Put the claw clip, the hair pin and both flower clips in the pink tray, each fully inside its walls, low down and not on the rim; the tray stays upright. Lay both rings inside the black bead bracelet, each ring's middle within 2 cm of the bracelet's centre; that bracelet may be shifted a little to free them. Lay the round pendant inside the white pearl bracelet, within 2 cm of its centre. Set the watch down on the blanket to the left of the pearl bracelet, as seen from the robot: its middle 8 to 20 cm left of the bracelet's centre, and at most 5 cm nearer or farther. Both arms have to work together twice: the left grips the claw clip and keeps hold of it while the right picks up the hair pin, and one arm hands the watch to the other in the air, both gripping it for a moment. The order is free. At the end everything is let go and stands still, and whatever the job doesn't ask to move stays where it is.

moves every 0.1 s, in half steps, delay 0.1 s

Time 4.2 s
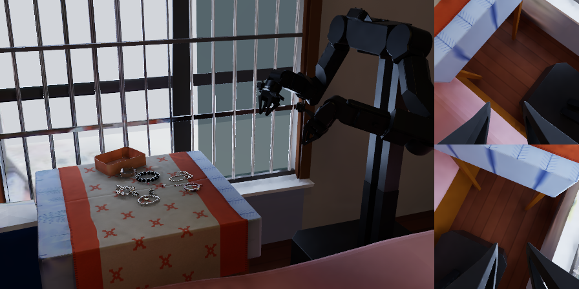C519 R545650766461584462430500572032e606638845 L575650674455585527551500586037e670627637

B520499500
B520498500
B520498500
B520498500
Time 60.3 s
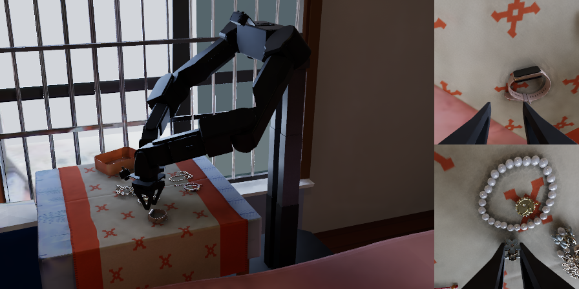C519 R437694662500599487400500500017e447609736 L444681608501600500542500591037e517606599

R502502501500500500506
hold
hold
hold
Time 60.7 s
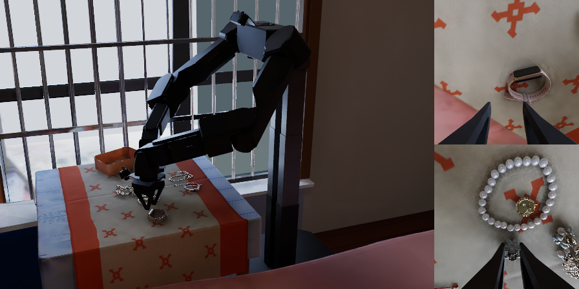C519 R437694662500599487400500500017e446608737 L444681608501600500542500591037e517606599

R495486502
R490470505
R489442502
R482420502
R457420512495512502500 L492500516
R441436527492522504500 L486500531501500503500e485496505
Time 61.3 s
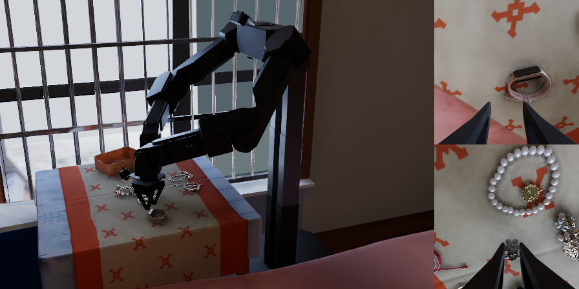C519 R438687664502599489400502500017e444607741 L444681608501600500541500591037e516606599

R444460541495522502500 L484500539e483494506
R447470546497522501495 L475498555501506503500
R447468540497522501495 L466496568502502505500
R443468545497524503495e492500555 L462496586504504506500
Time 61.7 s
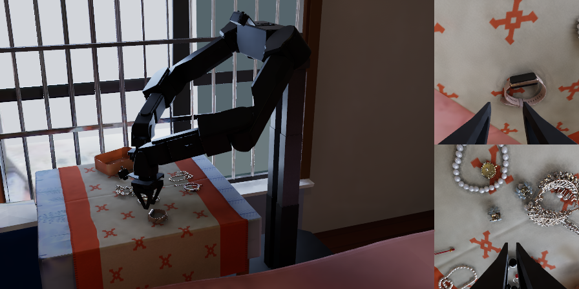C519 R429682673499599489401501516007e441605750 L442682612499600500538501592037e515605600

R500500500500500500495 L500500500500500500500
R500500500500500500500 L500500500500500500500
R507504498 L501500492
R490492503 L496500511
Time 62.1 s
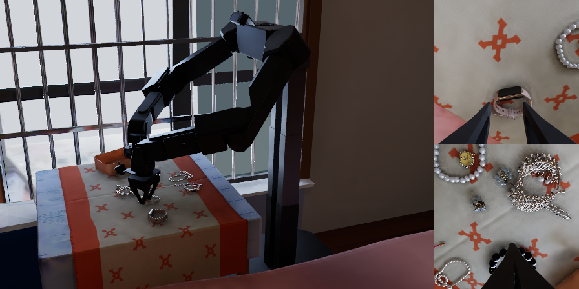C519 R425682677498599489402501522000e441606755 L439681617498600500538500592037e512606602

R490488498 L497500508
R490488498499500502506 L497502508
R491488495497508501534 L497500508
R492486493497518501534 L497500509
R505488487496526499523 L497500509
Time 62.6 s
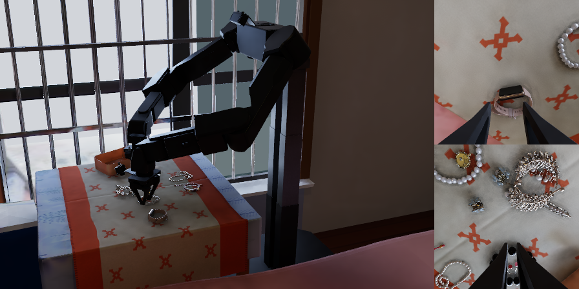C519 R424681678496599490404499529029e441607755 L439681617498600500538501593037e512606602

R516494480496530494505 L497500508
R523498479495532492500 L498502506
R524494470494534493500
R525490467494534493500
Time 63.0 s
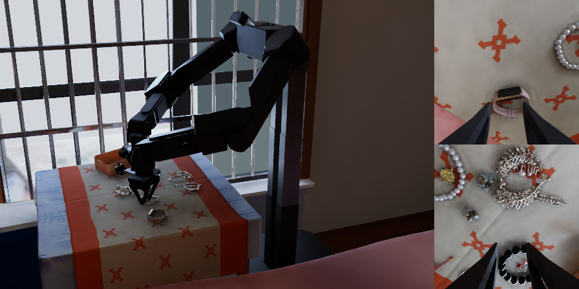C519 R425681677495599491415501553032e443610754 L438681618498600501538500592037e512607602

R525490467494534493500
R524492470491534495500
R523492472493534495500
R523494472494534493500e513512475
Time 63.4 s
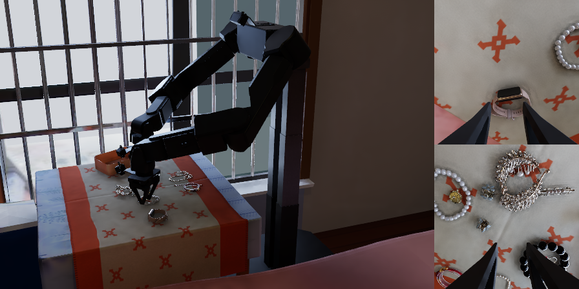C519 R427681674495599490431504572032e446614751 L438681618498600500538500592037e512607603

R519490466493532495500
R517490470495532496500
R517492472494536493500
R518498475494536493500
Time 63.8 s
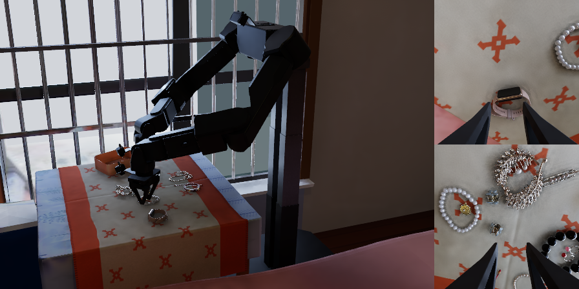C519 R430680670495599489453508588032e449617746 L438681618498600500538500592037e512607603

R515498478496536494500
R511504481496532494500
R509506482495526496500
R506514489499516497500
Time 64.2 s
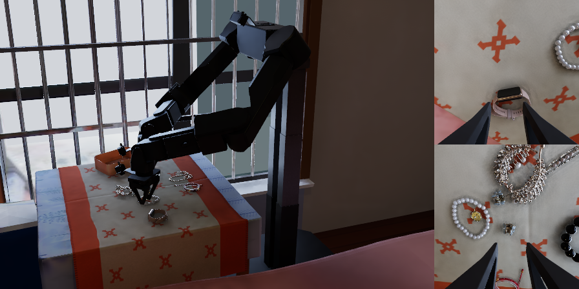C519 R433680666495599487477512597032e453621741 L438681618498600500538500592037e512607603

R505516493
R501516496
R501516496
R502516494
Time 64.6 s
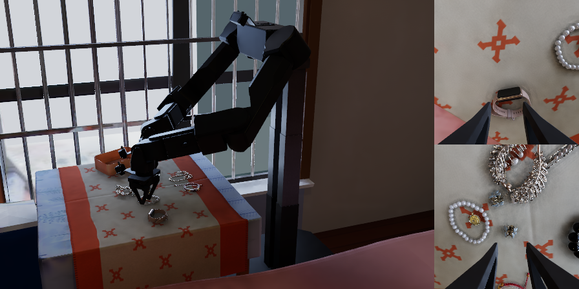C519 R433683666494599488480511597032e455622740 L438681618498600500538500592037e512607603

R503514492
R502508494
R501504496
R502500494
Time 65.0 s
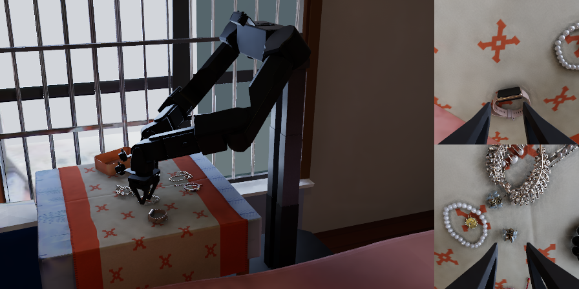C519 R434686666494599488480511597032e456623740 L438681618498600500538500592037e512607603

R502500494
R502500494
R502500494
R501500496
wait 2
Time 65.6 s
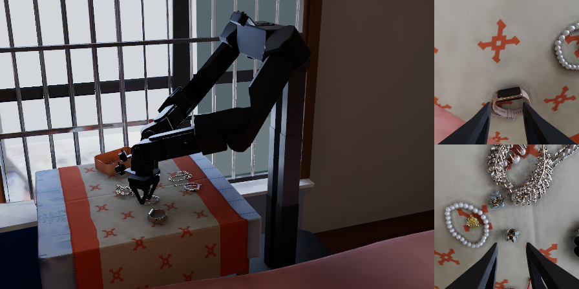C519 R434686666495599487480511597032e457624739 L438681618498600500538500592037e512607603

hold
R504512495
R505520493498502499500
R508520496
R504512501
hold
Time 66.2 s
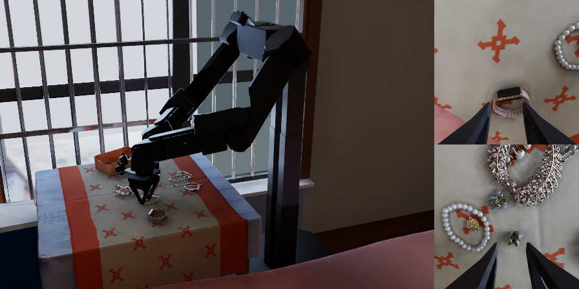C519 R434689665495599487481512597032e458625738 L438681618498600500538500592037e512607603

hold
hold
R499504497
R499510497
R499514502
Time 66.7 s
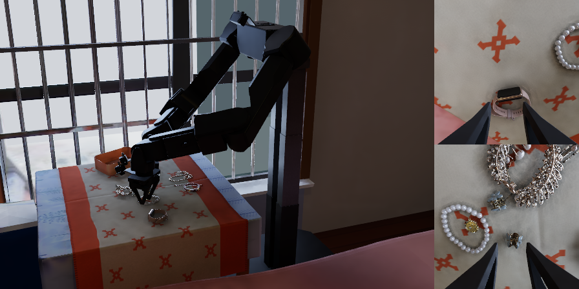C519 R434689664494599486481512597032e459625738 L438681618498600500538500592037e512607603

R503518503
R503520503
R504518501
R501512503503502499495
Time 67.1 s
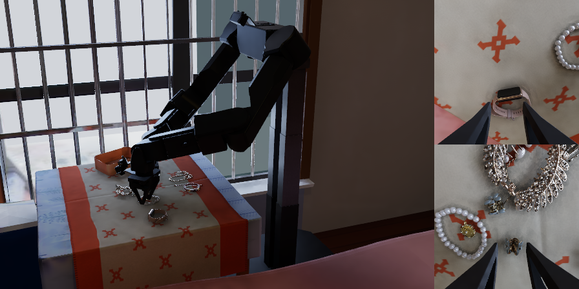C519 R434692665494599486481512597032e459626738 L438681618498600500538500592037e512607603

R501506503503502499495
R502502501500500500492
R500500500500500500492
R499500502500500500492
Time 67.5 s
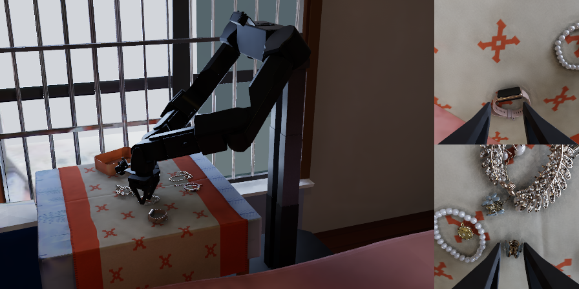C519 R434693665495599487481512598022e460626737 L438681618498600500538500592037e512607603

R499500502500500500492
R499500502500500500492
R500500500500500500492
R499500502500500500495
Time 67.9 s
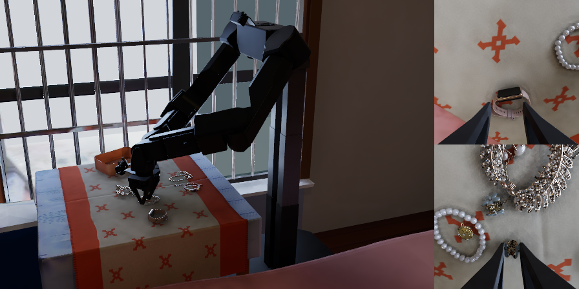C519 R434693665495599487481512598017e460626737 L438681618498600500538500592037e512607603

R499500502500500500495
R499502502500500500506
hold
hold
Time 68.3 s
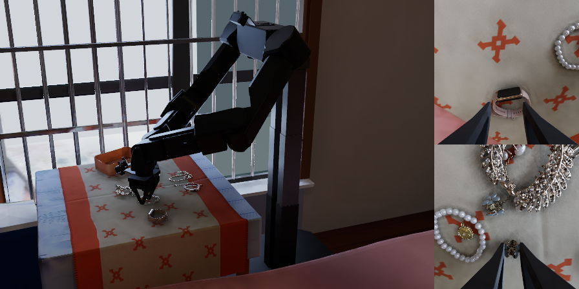C519 R434693665495599487481512598017e460626737 L438681618498600500538500592037e512607603

hold
R495484502
R490468503
R482440504
R473422509
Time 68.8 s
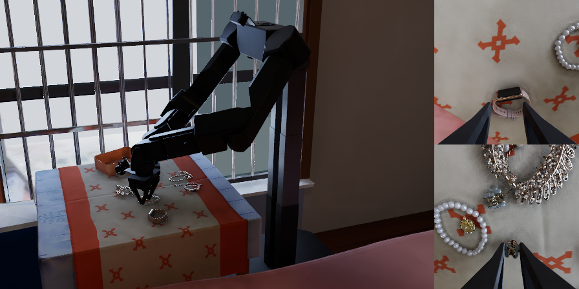C519 R436691665498599487483512598017e459626738 L438681618498600500538500592037e512607603

R470436502497496509500
R458456514498492510500 L495500513e489490500
R452476542504490508500 L488500526e483490505
R430474562505490510500 L483496534501502503500
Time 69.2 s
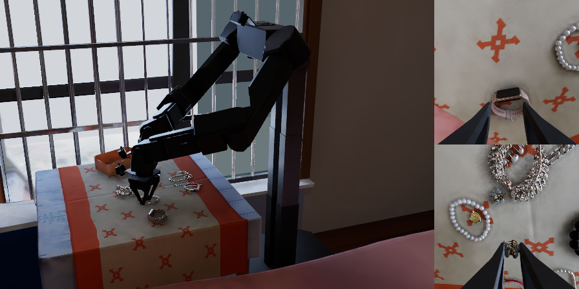C519 R432683669498599487479512597017e454622743 L439682619499600500537500593037e511606603

R446474537501494509500 L483492528
R455474530501494509500 L481494540
R456476537502490507500 L475496550500502504500
R440472552502490507500 L468496569502504505500
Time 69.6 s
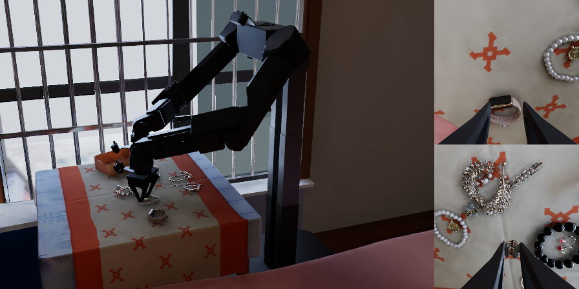C519 R425680677496599489473510596017e449619751 L435682625496600501537500593037e508607605

R443476545502496507500 L479496550
R449476541502496507500 L480498548501504503500
R452474542502490507500 L477498551501500503500e473496522
R440468552504490508500 L472498569503502503500e465498530
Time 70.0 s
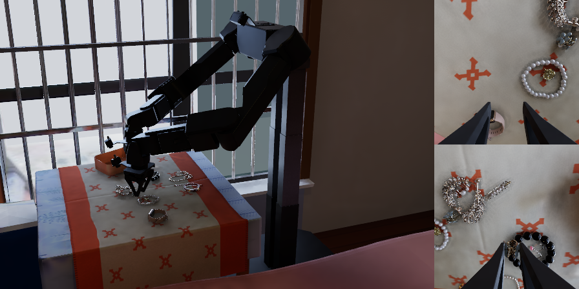C519 R417679686495599490469508595017e446616758 L431682634495600502537500593037e505608609

R447474544504494508500 L477494549
R451478539502494507500 L475494544500502504500
R452484544502492505500 L471496549
R435480561504494508500 L467496565500502504500
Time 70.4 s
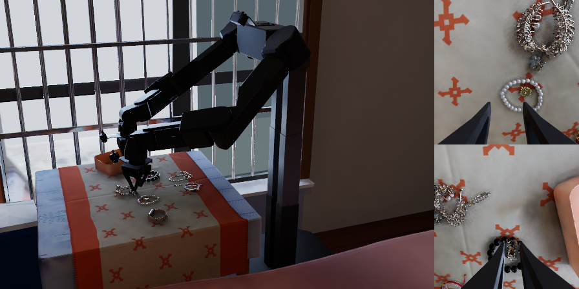C519 R409676694493599490461507592017e443611766 L426682647493600504538499593037e499609616

R444480547504496508500e481462529 L476496547
R446486548504498506500e482464525 L477498538501500503500
R443488551506492507500 L472500541500498504500
R433488565506494507500 L466498558
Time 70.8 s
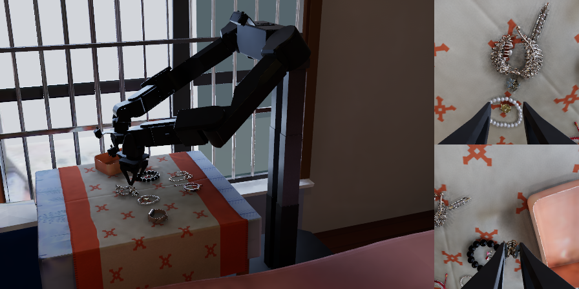C519 R401675703492599491455505589017e441607772 L421682657490599505538499593037e494611622

R444490554504500506500 L477496545
R447490551504500506500 L480500531499500502500
R445492550504492506500 L480506525499498504500
R433490565504494508500 L478510530
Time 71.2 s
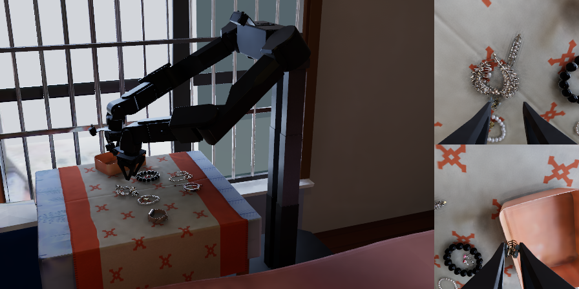C519 R393675712491599492450502586017e440604776 L417682666488599506538499592037e489611629

R436508564504498508500 L486524527e479496533
R448528553504500506500 L490538509
R469542531506502502500 L499528485
R484544520504504500500 L501512481
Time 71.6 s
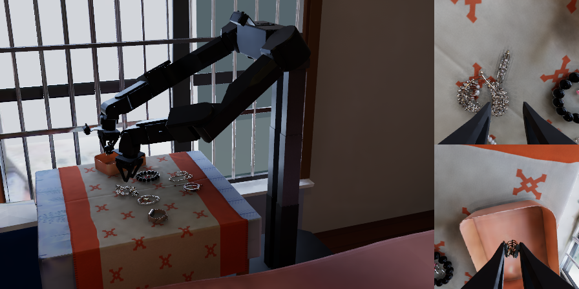C519 R384679723487599493449499586017e440602778 L415687671487599506539499592037e487611634

R496538499 L500502494
R504538495 L500502494
R504536501 L500502494
R500528504 L500502494
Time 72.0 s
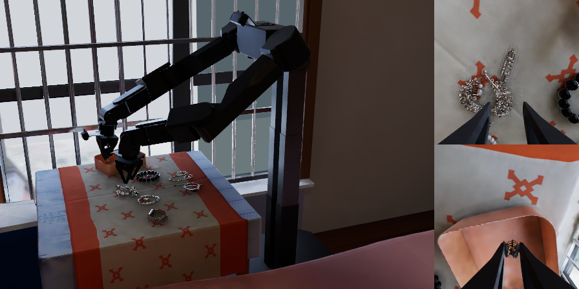C519 R383685722487599493449499586017e440604775 L415687671488599506539500592037e487611635

R499522502 L500502496
R502520501 L500500496
R504518500
R503518499
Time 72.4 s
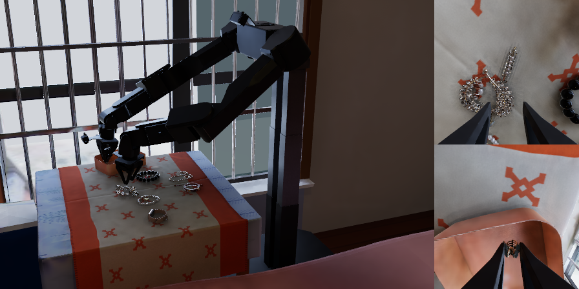C519 R383688723488599494449499586017e440605772 L415687670488599505538500592037e487611635

R501518498
R503514499
R504510501
R502506501
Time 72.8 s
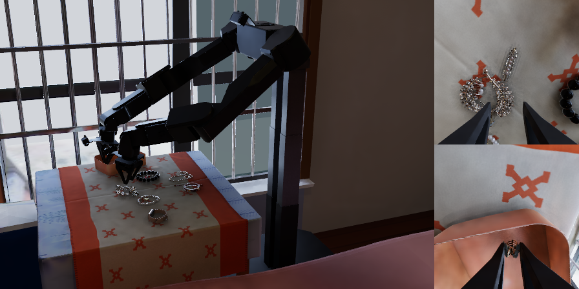C519 R383690722488599493449499586017e441606771 L415687670488599505538500592037e487611635

R500504500
R500504500
R501502498502498501514
R501502498502498501510
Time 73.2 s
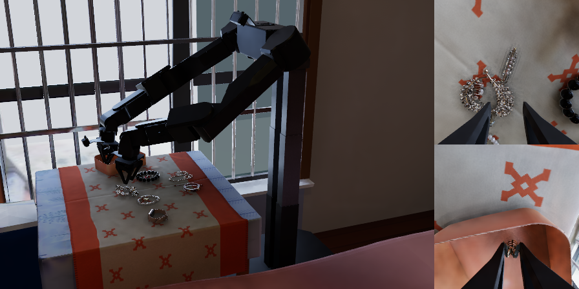C519 R383691723488599494449499586019e441606771 L415687670488599505538500592037e487611635

R499500497499500502505
hold
hold
hold
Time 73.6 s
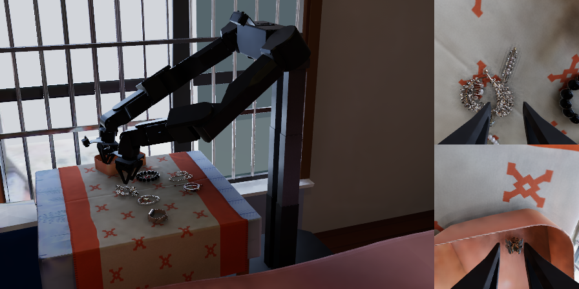C519 R383691722487599494449499586027e441606771 L415687670488599505538500592037e487611635

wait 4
R497490503 L503516497
R492476505 L504530495
R489456500 L507528492
R485440505 L508518496
R482428502 L508510507
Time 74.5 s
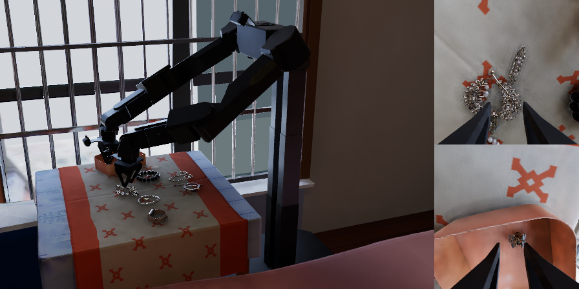C519 R385688723490599496449498586027e440605773 L414689668487599505538500593037e486611635

R481424493 L507510509
R485434490 L505510508
R488452493 L506508507
R486460497 L504512500
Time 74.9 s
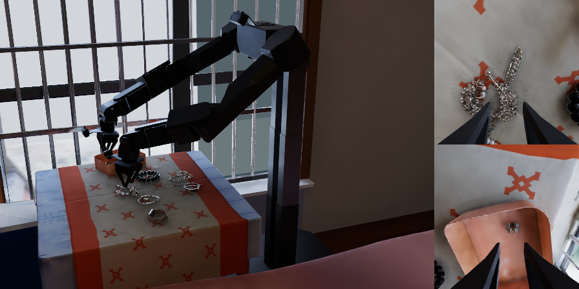C519 R384679722489599495448499585027e439602777 L415690669487599506538500592037e486612635

R485460499 L503512497
R484458498 L501512496
R484460498 L500512500
R485466499 L501508503
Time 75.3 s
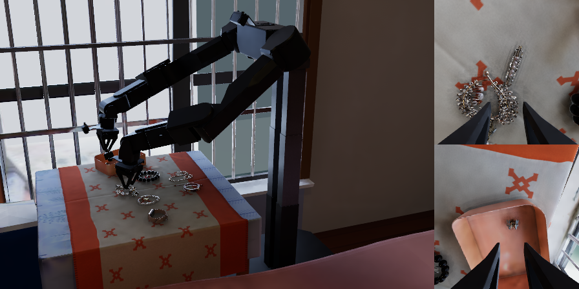C519 R384676722489599495448498585027e439601778 L415691669487599506538499592037e486612636

R487474501 L502512501
R485478501 L501516498
R485480501 L503518499
R487480501 L503512497500500500494
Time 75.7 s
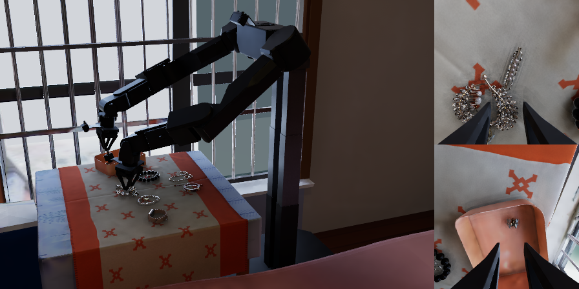C519 R384674722488599495448498585027e439600779 L415694669487599506538499592037e486613637

R489484502 L501506496500500500494
R495492502 L500502496498500499488
L500500496498500499488
L499498497500500500488
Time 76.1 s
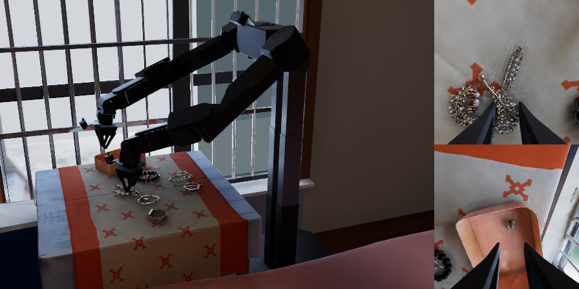C519 R382672722487599494448499586027e439599779 L415695669488599506538499592020e486613638

L498498499499500502488
L498498499500500500490
L500500500500500500493
L498498499500500500495
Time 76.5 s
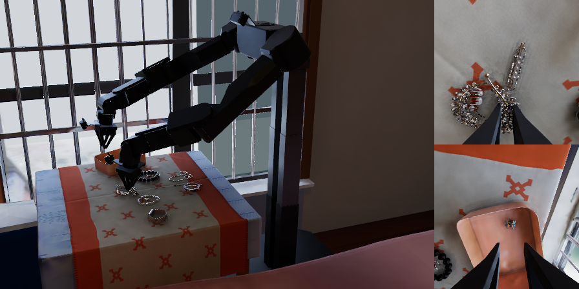C519 R382672722487599494448499586027e439599779 L415695669487599506539500592011e486613638

L499498502500500500495
L497498501500500500504
hold
hold
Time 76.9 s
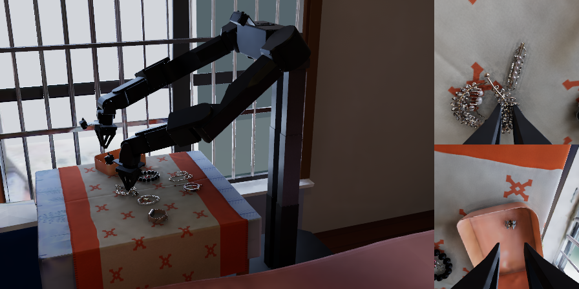C519 R382672722487599494448499586027e439599779 L415695669487599506539500592011e486613638

hold
R507502488500508500500 L495486496
R512504473497514501500 L493470489
R526510446494520500500 L493444489
R543518424490526498500 L490420488
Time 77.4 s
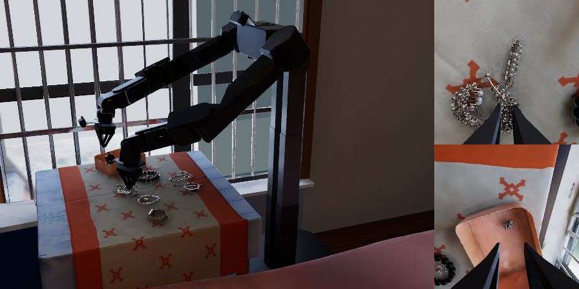C519 R381670722484599496461498592027e439600777 L417691670491599505539499592011e487612635

R553524413490524498500 L498422465502498507500
R556532423491522497500 L511436447502498507500
R542526443494516498500 L519460449
R537522452494516498500 L521474444499498504500
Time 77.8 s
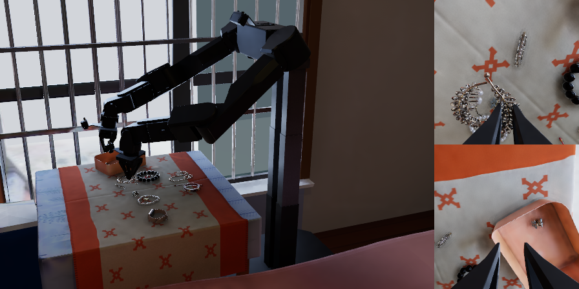C519 R388672708482598493479504598027e440605770 L419681662488599504538501592011e491609626

R535522451494520500500 L525478443
R542526443494518498500 L534480432499498504500
R537526458497508497500 L522488446
R532524461496510499500 L526492454
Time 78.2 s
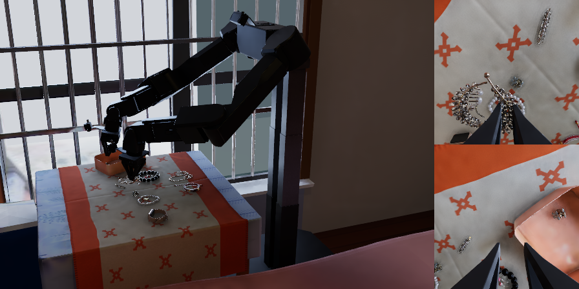C519 R391673701480598492492507599027e442609764 L422677652486599502538503593011e497608617

R529526462496522499500 L533492450
R541530447494522498500 L543488431499498502500
R535530462497510497500e524536464 L528492442
R532532471498512495500 L527492455
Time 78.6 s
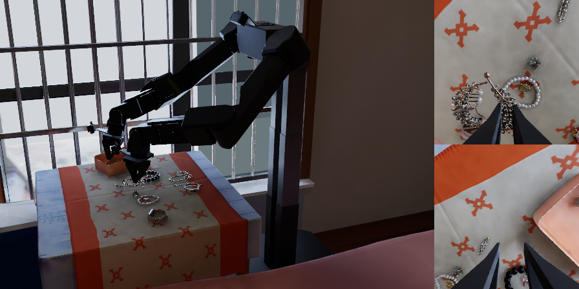C519 R395673691476597490504511599027e445613755 L429675640486599501536505593011e504606608

R531534467497522497500 L531490452500500500500
R540536451495522496500 L540488432498496499500
R537532463496512494500 L528494442
R535534470498516495500 L528494453
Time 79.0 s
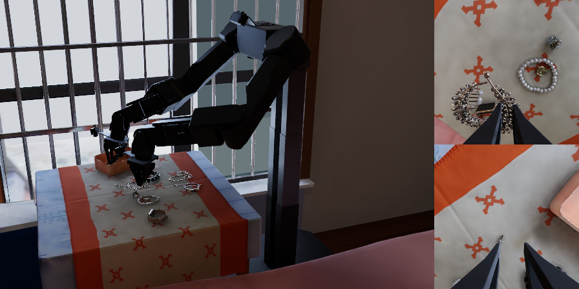C519 R399675684475596489517516597027e449617748 L434673630486599499535506593011e510604602

R531534469499522497500 L533492452501500503500e536478466
R544540457496520494500 L538490439e543474460
R540536466498512495500 L530494447
R532538478498512493500 L515488465497498501500
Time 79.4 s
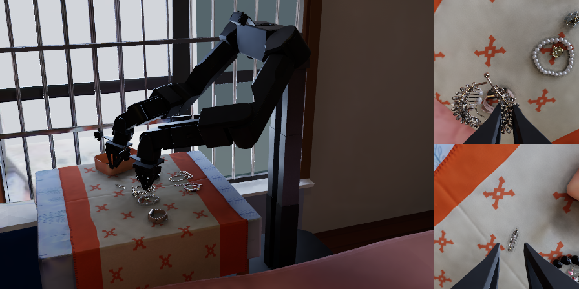C519 R401677678472595490529519594027e453620741 L439673623486599500535505593011e516601597

R525538484500514496500 L512486473
R534538478500512494500 L514486469
R534536483500508494500 L512488468
R528538493502504494500 L505490481
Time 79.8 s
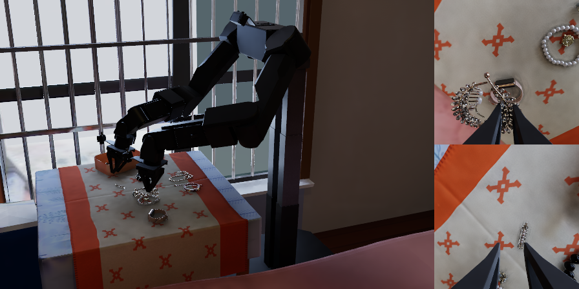C519 R403680674471595490538521590027e457622735 L442672618486599499535506593011e519600595

R522540500 L500492494
R523542502502500494500 L498490495
R524540498502498494500 L498492495
R522540498 L498492493
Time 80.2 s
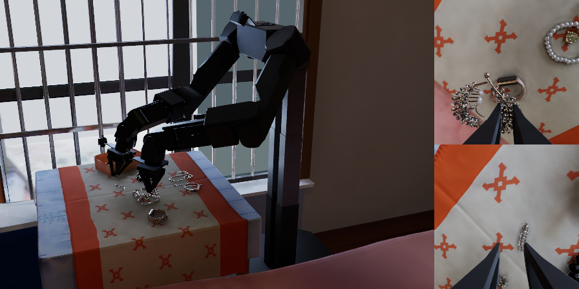C519 R403683674471595491539520590027e458623733 L443672618486599499535506593011e520599594

R522540498 L500494494
R525534496502500494500 L500496496
R525526496
R526522495e503504499
